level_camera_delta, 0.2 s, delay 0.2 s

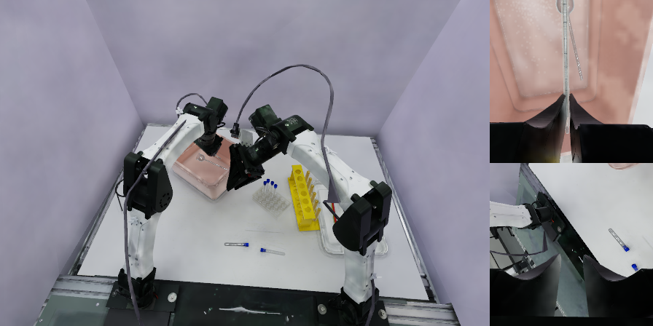R -30 585 396, -73 68 -8, 60 69 42, 30. L -120 687 605, -19 89 40, 64 -20 75, 5. Camera 835, 0 78 63, 100 0 0

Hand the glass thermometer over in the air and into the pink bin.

R504502499498500499499 L496592491494492503495
